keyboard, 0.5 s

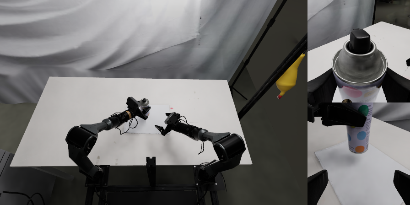R 44 913 460, -70 46 55, 63 2 78, 99. L -62 869 543, 65 34 68, 72 0 -69, 60. Camera 1039, -1 84 54, 100 1 0

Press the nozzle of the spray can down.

R> a1 r2 L> a2 f50 x15
